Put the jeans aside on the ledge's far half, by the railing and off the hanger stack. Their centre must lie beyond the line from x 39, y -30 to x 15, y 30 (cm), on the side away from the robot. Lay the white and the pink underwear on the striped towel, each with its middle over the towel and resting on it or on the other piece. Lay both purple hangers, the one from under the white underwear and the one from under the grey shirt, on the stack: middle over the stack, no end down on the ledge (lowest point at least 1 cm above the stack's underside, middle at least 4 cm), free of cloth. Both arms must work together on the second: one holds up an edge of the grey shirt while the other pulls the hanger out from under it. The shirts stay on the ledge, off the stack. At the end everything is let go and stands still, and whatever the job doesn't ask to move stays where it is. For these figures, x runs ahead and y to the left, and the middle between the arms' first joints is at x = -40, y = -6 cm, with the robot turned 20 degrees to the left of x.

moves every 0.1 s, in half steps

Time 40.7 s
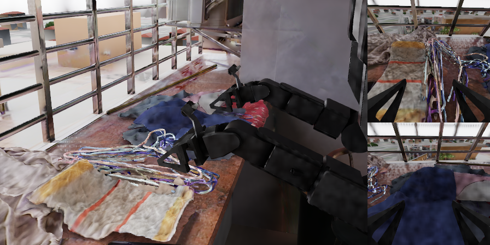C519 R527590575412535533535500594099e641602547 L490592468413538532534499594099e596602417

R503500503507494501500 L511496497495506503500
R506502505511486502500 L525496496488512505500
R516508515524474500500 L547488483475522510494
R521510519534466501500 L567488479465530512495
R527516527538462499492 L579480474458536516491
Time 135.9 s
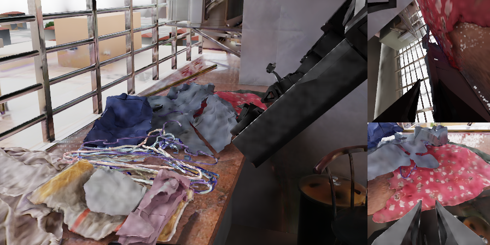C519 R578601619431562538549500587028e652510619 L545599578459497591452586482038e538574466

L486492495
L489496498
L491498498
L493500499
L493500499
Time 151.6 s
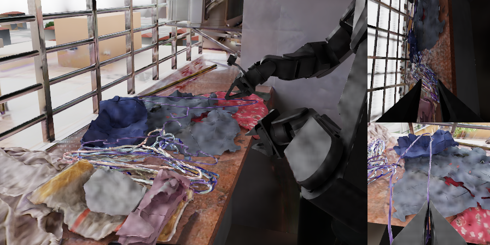C519 R535585567426565514518499598003e621553610 L541588478446545571550585484033e550551370

R436474365502486504496 L461502363499486489500
R438484369504488501496 L460504362498486487500
R435494369507490498496e350530416 L459508363497486489500
R434498379513496498496e355520404 L456512366494486492500
R435506377514498496496 L469516397492488490500
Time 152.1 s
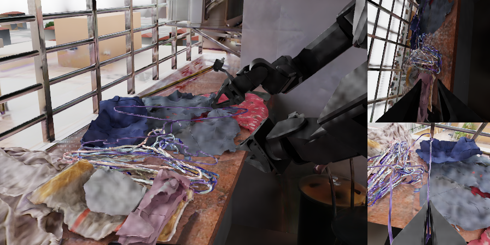C519 R521584535426566513511493599003e587563592 L532585449444547569559580493033e558520354

R433504380518498498496 L477516423493492493500
R444532410515498498496 L492514461496496496500
R457562440511500499496e478542426 L502518477494496497500
R485578484505504494496e519552464 L504514487
R501576501500506492496 L505514488
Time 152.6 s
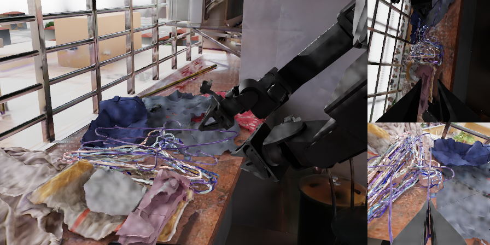C519 R513595517426565518509483598003e573569573 L529585444443547567560580495033e560513353

R496528507 L505514488
R492504509 L505514488
R495500506 L502510491
R497498506 L501506493
R497498506 L501502496
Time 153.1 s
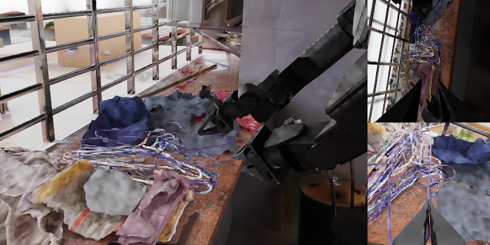C519 R512597517427565519510483598003e575571572 L530586442443549566561579494033e560513353

R497498506 L500502497
R497498503 L500502500
R499500504 L500500500
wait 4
R499500501500500500526
R499498501500500500526
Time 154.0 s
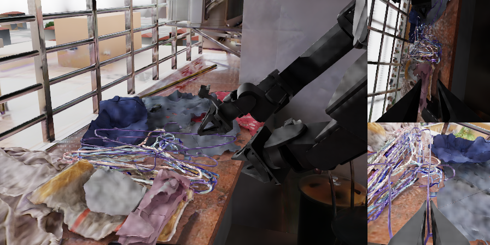C519 R512597518427566519510484598016e575571572 L530586442443549566561579494033e560513353

R500498500501498501521
R499498499500498503505
hold
hold
hold
R507480501500496500500
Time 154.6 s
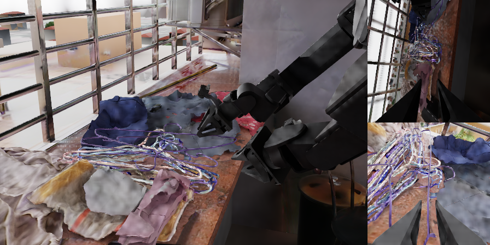C519 R512597518428566518510484598028e576570574 L530586442443549566561579494033e560513353

R511462502500492500500
R527430521495484509500
R542408537489478515500
R567424566480480517500
R575432572476480521500
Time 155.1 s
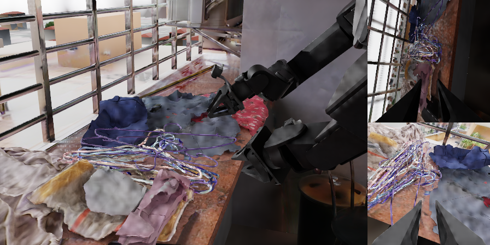C519 R521584528421562503497492600028e585565589 L530586442443549566561579494033e560513353

R571460558480486514500
R554472538486490509500
R522476506492492506500
R508486500
R501494496
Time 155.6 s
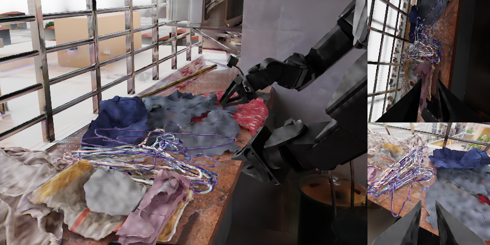C519 R529580535419558494492499600028e602563601 L530586442443549566561579494033e560513353

R501494493
R503494494
R501494493
R501496496
hold
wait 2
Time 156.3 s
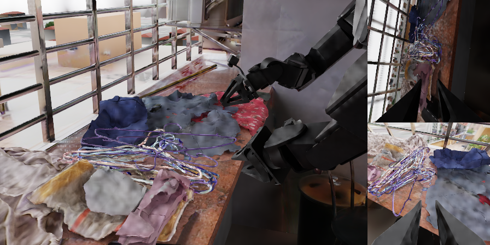C519 R530580535419558493491499600028e602563601 L530586442443549566561579494033e560513353

hold
hold
hold
hold
hold
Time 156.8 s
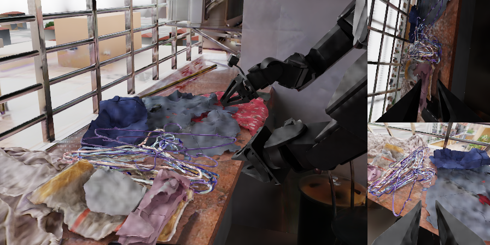C519 R530580535418558493491499600028e602563601 L530586442443549566561579494033e560513353

hold
hold
hold
hold
hold
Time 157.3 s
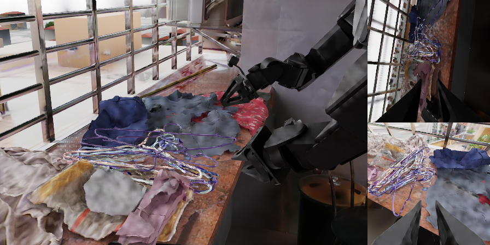C519 R530580535419558493491499600028e602563601 L530586442443549566561579494033e560513353

done
